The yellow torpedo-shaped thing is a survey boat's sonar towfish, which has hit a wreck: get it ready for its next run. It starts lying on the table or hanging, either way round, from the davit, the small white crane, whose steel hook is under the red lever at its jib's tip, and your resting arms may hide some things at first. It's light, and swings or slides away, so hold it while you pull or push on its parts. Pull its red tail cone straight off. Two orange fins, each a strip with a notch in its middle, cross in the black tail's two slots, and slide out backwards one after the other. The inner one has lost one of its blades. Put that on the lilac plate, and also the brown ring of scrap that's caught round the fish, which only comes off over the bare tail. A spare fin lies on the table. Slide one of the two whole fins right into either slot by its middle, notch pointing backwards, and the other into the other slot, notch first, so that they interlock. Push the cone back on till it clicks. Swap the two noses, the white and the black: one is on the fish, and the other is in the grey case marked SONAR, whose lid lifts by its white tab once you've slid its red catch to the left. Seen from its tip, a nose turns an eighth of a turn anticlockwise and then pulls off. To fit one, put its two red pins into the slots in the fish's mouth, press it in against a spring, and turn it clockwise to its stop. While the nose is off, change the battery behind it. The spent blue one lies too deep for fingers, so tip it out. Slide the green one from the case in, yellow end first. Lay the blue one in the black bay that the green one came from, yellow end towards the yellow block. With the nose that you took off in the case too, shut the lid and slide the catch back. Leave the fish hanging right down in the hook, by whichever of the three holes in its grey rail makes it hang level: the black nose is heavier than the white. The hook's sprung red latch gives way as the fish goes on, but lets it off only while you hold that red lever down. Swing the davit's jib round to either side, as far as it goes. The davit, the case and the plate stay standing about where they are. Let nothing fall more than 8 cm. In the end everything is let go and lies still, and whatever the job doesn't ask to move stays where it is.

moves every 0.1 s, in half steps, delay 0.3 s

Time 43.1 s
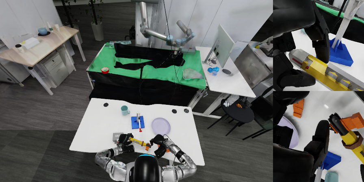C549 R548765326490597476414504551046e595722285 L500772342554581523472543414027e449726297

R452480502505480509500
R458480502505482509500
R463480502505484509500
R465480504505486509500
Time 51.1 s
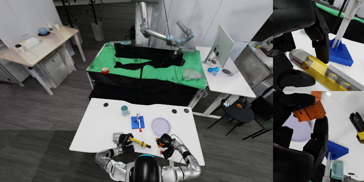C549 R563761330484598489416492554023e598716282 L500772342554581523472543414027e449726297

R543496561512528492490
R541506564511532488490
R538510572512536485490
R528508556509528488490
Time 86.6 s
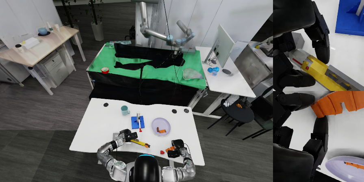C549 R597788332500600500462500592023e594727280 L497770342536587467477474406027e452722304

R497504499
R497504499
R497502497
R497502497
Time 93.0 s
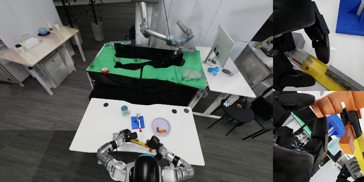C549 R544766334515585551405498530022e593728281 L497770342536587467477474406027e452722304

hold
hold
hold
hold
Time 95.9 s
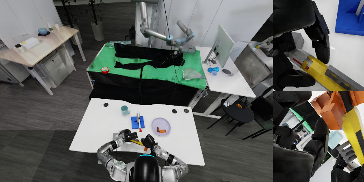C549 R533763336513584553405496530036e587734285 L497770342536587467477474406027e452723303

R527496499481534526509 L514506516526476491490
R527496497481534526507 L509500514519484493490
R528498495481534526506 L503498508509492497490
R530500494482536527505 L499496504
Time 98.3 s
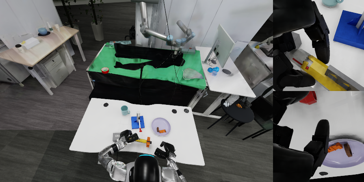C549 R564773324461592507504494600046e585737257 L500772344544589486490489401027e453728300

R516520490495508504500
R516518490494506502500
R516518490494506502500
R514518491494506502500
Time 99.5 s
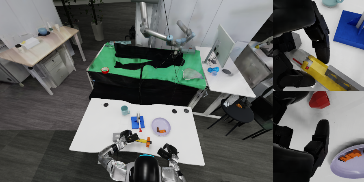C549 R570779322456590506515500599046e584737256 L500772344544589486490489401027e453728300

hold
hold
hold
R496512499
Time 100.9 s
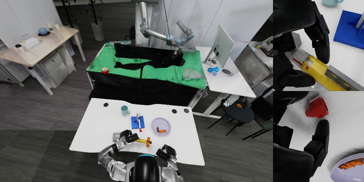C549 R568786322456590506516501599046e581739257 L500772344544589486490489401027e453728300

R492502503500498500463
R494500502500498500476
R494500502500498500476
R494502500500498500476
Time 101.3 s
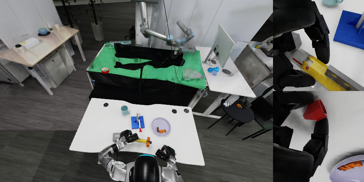C549 R567787321457590507516500599028e581740257 L500772344544589486490489401027e453728300

R496500501
hold
hold
hold
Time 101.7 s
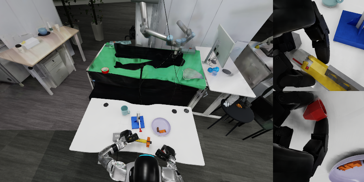C549 R567787322457590507516500599028e581740257 L500772344544589486490489401027e453728300

R500482500
R499464498
R489444510499500503490
R481434524497502503490
R463446540495502504490
R453462546
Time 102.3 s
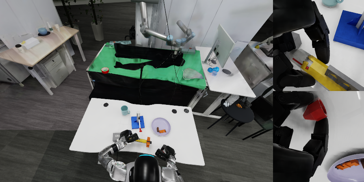C549 R566784321456590505515501599028e581740257 L500772344544589486490489401027e453728300

R451478542494502502490
R468488524
R475492519496502501490
R475492519
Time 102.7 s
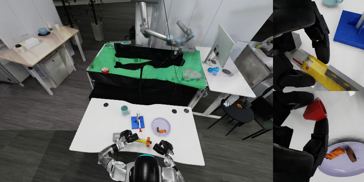C549 R559775329454589504515503599028e581741264 L500772344544589486490489401027e453728300

R473488524498502501490
R481494519
R486496515
R488496513498500501490
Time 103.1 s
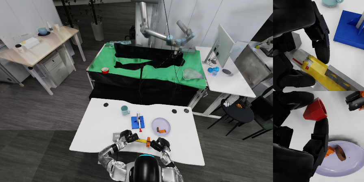C549 R554773333452588502515506599028e579743271 L500772344544589486490489401027e453728300

R490494514
R490494514
R489494512
R489494512
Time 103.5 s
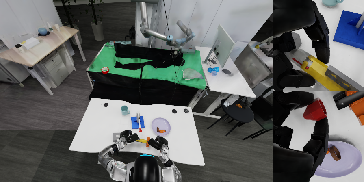C549 R551772336452588501515508599028e577744275 L500772344544589486490489401027e453728300

R495496510
R498498507
R501496504
R499496504
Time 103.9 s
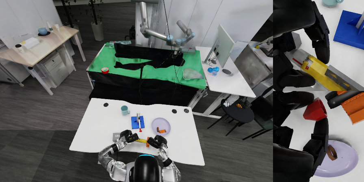C549 R549772337452588500515508599028e576744277 L500772344544589486490489401027e453728300

R500494506
R500494506
R499496504
hold
hold
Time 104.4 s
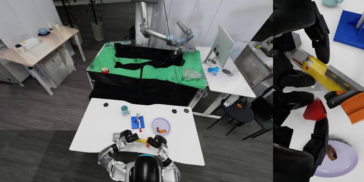C549 R549772338452588500515508598028e576744278 L500772344544589486490489401027e453728300

R495500498
R492504494501502497490
R492504494
R494502496
R496502495
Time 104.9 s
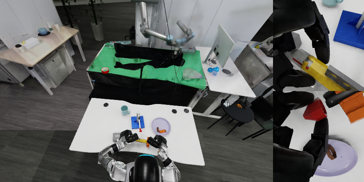C549 R548772338452588501516508598027e576744278 L500772344544589486490489401027e453728300

R493502498
R491500499
R489500500
R490500501
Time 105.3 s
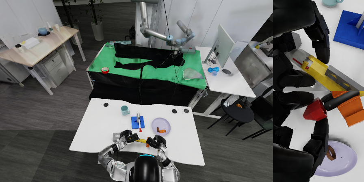C549 R547772337453588501516507598027e575745278 L500772344544589486490489401027e453728300

R492500501
hold
hold
hold
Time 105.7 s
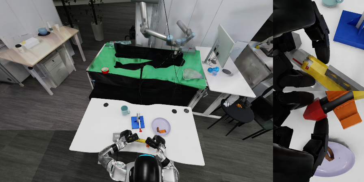C549 R545772337453588502516507598027e574745278 L500772344544589486490489401027e453728300

R494502502
R488502502
R490502501
R488500502499500498490
R484500501
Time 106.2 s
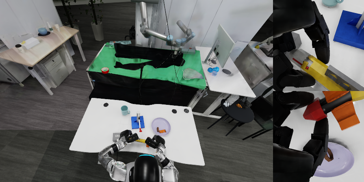C549 R545772337453588502516507598027e573745279 L500772344544589486490489401027e453728300

R490502501
R496502499
R496500499
hold
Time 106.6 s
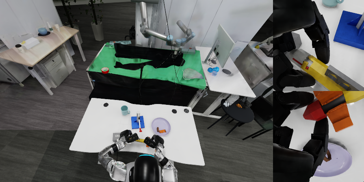C549 R543772338454589502517507598027e572746280 L500772344544589486490489401027e453728300

hold
hold
hold
hold
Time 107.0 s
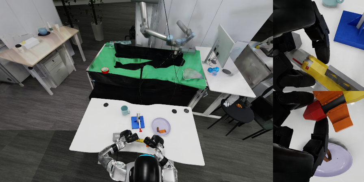C549 R543772338455589502517507598027e572746281 L500772344544589486490489401027e453728300

hold
R497500499500498500528
R497500499500498500528
R497500499500500500523
R504500501502502499515 L496502501
R515482501501502497511 L496502501
R523464500501502497508 L496502501
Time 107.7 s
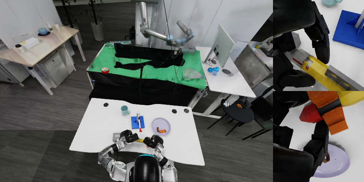C549 R542772338454589501516507599037e572745281 L500772344545588486489489401027e454728300

R549464500500502489510 L514514491
R567476498500502483509 L534526482
R561488498500500483508 L534528482
R564488501500500483506 L540524492504500499490
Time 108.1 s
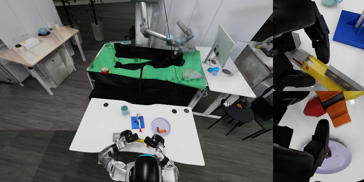C549 R545768338456590502516506598045e575744282 L501772344545588486490489401027e455729300

R570488501500500481506 L547524501506500494490
R566490500500502483505 L545520501504502492490
R564488501500502483505 L549518506505502490490
R566488502500502483505 L550516510505502490490
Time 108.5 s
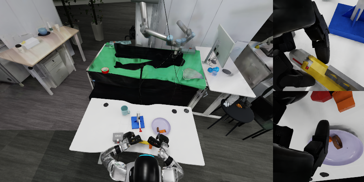C549 R555766338466594501516504599048e581740281 L508776341546587486490490401027e458733300

R568488502500502483505 L556512510507504489490
R543494502501502491505 L546514509506504492490
R524496502501504496505 L535516509506502494490
R514496504501504497505 L532514506504502494490
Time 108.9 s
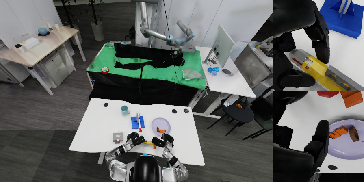C549 R567764338478597501515503599048e587736279 L519779342554584487488492401027e466737301

R513498502501504497505 L527510505504504494490
R513498502499504498505 L518512504
R511498502499504498505 L514514504
R509498501499504498505 L511514500
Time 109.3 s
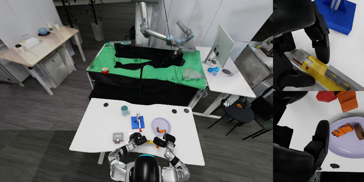C549 R568764338479598501515502599048e588735278 L523782344556582489489494401027e470739301

R504498501 L513514500
L510512499
L509512497
L508506497
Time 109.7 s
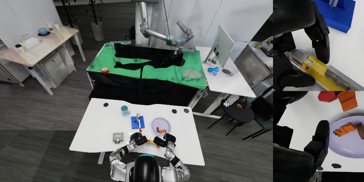C549 R569764338479598501516503599048e588735278 L524784345557582490489495401027e472740301

L507504495
L507500495502504499532
L507500495502504499532
L506500494500504500526
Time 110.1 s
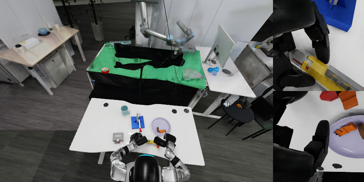C549 R570764338480598501517503599049e589735278 L524786345557582490489496401027e473740301

L504502494501504502516
L504502494501504502511
L502502495500502500508
L503502497498502501507
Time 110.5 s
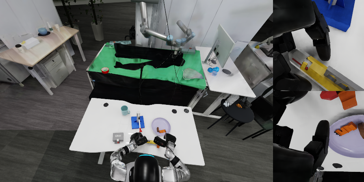C549 R570764338480598501517502599049e589735278 L525786345557581490488496401043e473740301

L503500497498500501506
L501502497498500501505
L499500498497500499505
hold
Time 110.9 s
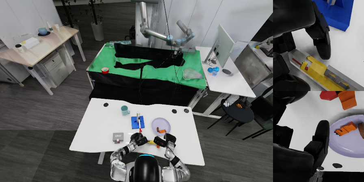C549 R570764338480598501517502599049e589735278 L525786345557582490487497401048e473740301

hold
hold
hold
R489494506504484501500 L492490501
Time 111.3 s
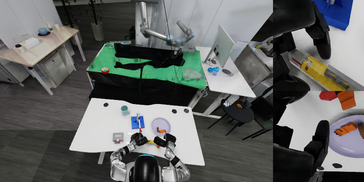C549 R570764338480598501517502599049e589734278 L525786345556582490487497401049e473740302

R478486510507470502500 L484478503
R469482515509460501500 L479468505
R465484514510458503500 L477464508
R459490516507458502500 L460458506508496512534
R460492518507458502500 L442454503514496523534
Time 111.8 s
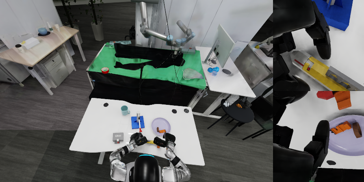C549 R568763339480598501507500600049e589734278 L524784344557582488486495401049e471739302

R473496514504472501500 L455464503513496519528
R467512509502478499500 L451474498510494518517
R458520514501482497500 L437480496510492518511
R450526520500480494500 L418480495512490521508
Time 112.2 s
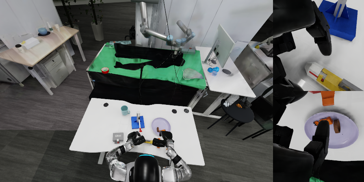C549 R561760342480598501480495598049e590732280 L515777344549587492487498401072e464736301

R466520512498486494500 L447484499509492514506
R470528504495502493500 L447486499508492512505
R466536501495514493500 L434488498507490514505
R457544504497522491500 L415486494509488520500
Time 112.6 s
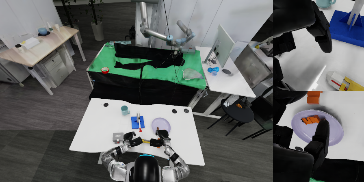C549 R555763344482598501471494595049e588734284 L506776342541591495490499401078e458733299

R477532502497516491500 L445486500509492514500
R485526499497518491500 L445486500508490512500
R486524496497522491500 L434486500507486514500
R478526497497526491500 L412486497509482520500
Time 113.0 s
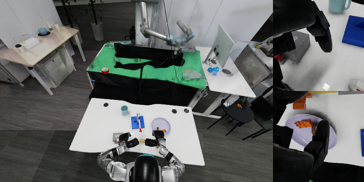C549 R548768345486599500476497597049e582738288 L496775340533594499494501400079e452730295

R486518496497518492500 L442486499507488513500
R490516497498516494500 L448484501508488512500
R488514496499516496500 L450484503507488513500
R483514495499516496500 L441484501507486514500
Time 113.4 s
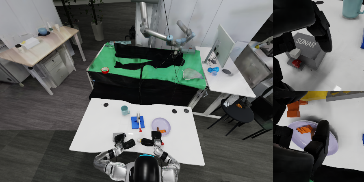C549 R545772345491600499488499599049e575740290 L485774338525597502500502400079e447727291

R488512496498514494500 L450484503507488513500
R490510497498512494500 L457486504506488511500
R490508497499508496500 L464486506505490509500
R491506499 L470490506505492507500
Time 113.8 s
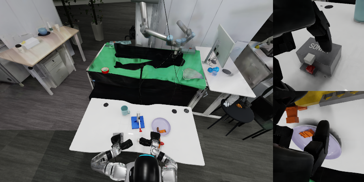C549 R543774344494600499498501600049e571742291 L478772336519598504505503400079e445724289

R489508498499508498500 L477490506506494506500
R483510495499514496500 L486492507506496504500
R481512494499516496500 L487494507506496504500
R485512495498518494500e456512494 L487494507503496503500
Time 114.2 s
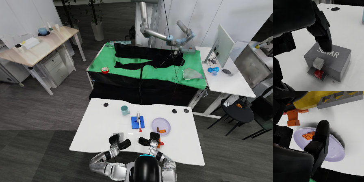C549 R543776344496600499503501600049e568742292 L474771336516599505509504400079e443723287

R488510496498514494500e460512489 L487494507
R493504498501508496500 L491496505
L493498505
R495502498 L494500502
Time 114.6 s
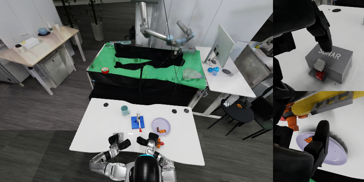C549 R540777344497600498513502599049e562744293 L473771336515599507510505401079e443723287

R492504496
R492504496
R492502496
R496500499
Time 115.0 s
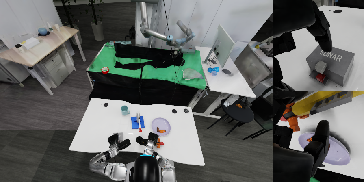C549 R540778344499600499516501599049e560744292 L472771337514599507511506401079e443722287

hold
hold
hold
R497514499 L505504520517502500500
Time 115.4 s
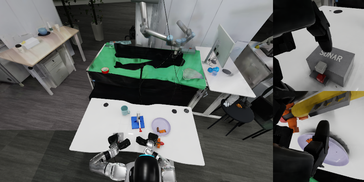C549 R540778344499600498516502599049e559745291 L472771337514599507511506401079e444723287

R497528499 L511508538534504499500
R497538497501500502500 L516510552546506499500
R500538500 L518512553548506498500
R500528500 L516516552547506496500
R501518502 L515520548544506497500
R502510499498500501460 L511534530530506500500
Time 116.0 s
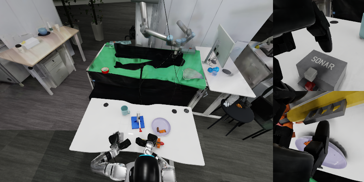C549 R539782343500600500515501599049e557746290 L473772343515595526510524404079e445727287

R499506498499500503460 L508542516517506500500
R499504498499500503460 L506532506507504502500
R500502500501500502477 L498520501
R499502498498500501477 L491512499
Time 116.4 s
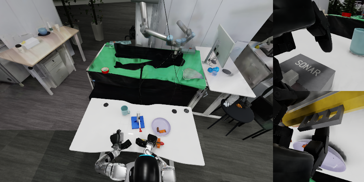C549 R539785343500600500515500599035e556746288 L475777350517587546509545411079e450733287

R499502498498500501477 L487508498
L484506497
L485504495
L486502496
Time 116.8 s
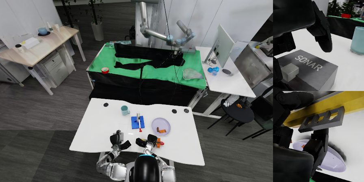C549 R539785344499600500515500599027e556746288 L473780351517586548509547412079e452735287

L486502496
L484502497
L486504496
L490504497
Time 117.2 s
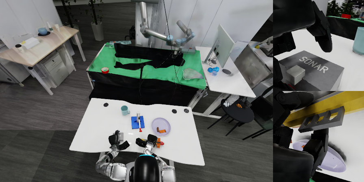C549 R539785344499600500515500599027e556746288 L471780350517586548508548412080e451734286

L495504498
hold
hold
hold
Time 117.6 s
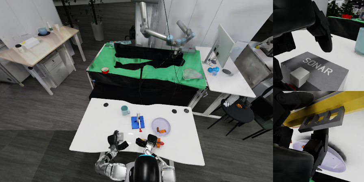C549 R539785344499600500515500599027e556746288 L469780350517586549507548413080e450733286

hold
R499482492 L499488498491504499488
R499464484 L501474496485506499488
R497450480507498514490 L503460508482504502492
R493442487518496528490 L508454518484498503500
R485440488520494540490 L504454530486496507500
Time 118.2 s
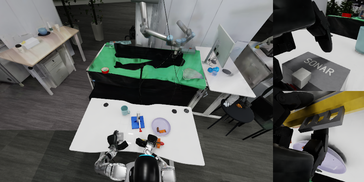C549 R539785342499600497515504599027e557746288 L468780350517587545506545411077e449732286

R482440491519494542490 L504456535486494509500
R481440494519494542490e515508457 L499464540483494512500
R482442496519494542490e509508454 L498470543481494513500
R482444498519494542490 L496480544477496514489
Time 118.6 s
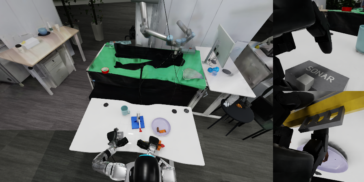C549 R538778337483599499513503599027e563747283 L468773353514592536505535407072e446727289

R482444498519494542490 L494486544476494515489
R482446496519494542490 L493496547474496511479
R483448495519494542490 L491502548471498508484
R483450495518494540490 L489510548472500504481
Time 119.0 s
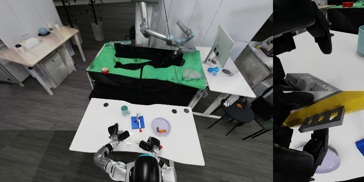C549 R534770333456590503508501600027e565748275 L468767362505597523505523403065e449723299

R483450495516494541490 L487516549473502503488
R483452495517492543490 L489524546479502501488
R483452495517492543490 L489528542482502502493
R485454495517492543490 L490520525489500504495
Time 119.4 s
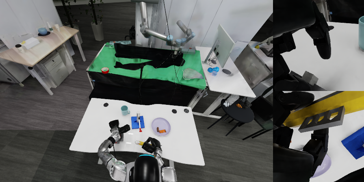C549 R532765330437578505504497600027e566748268 L467768369504600508506508400046e454720307

R485452495517494543490 L491512510493500505500
R487454494517494543490 L494486502
R487456494517492543490 L496468501
R493470498512496530490 L498452505
